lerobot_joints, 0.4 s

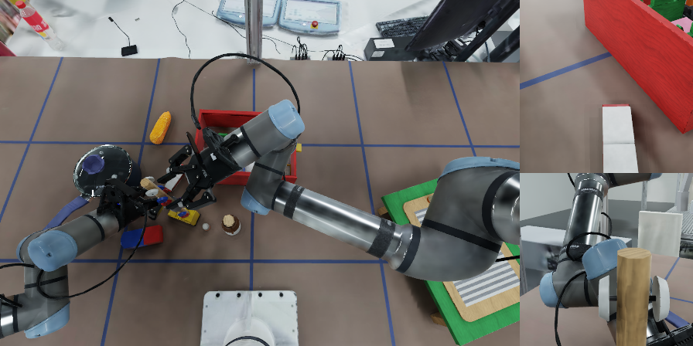R joints 31 -31 58 6 141 8, 339 177 271, -40 85 -34, 91 42 0, 61. L joints -16 -90 -99 -157 -67 -44, 405 288 50, 61 -36 -71, -51 -86 0, 41. Camera 188 -20 788, 36 -1 -93, 0 -100 1
{"right_j1.pos": 31.1, "right_j2.pos": -30.8, "right_j3.pos": 58.0, "right_j4.pos": 6.0, "right_j5.pos": 140.8, "right_j6.pos": 8.1, "right_grip.pos": 70, "left_j1.pos": -16.4, "left_j2.pos": -90.2, "left_j3.pos": -98.5, "left_j4.pos": -156.9, "left_j5.pos": -67.0, "left_j6.pos": -44.3, "left_grip.pos": 47}

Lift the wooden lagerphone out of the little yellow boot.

{"right_j1.pos": 30.7, "right_j2.pos": -30.4, "right_j3.pos": 57.4, "right_j4.pos": 5.8, "right_j5.pos": 140.4, "right_j6.pos": 7.7, "right_grip.pos": 71, "left_j1.pos": -16.4, "left_j2.pos": -90.2, "left_j3.pos": -98.5, "left_j4.pos": -156.9, "left_j5.pos": -67.0, "left_j6.pos": -44.3, "left_grip.pos": 47}
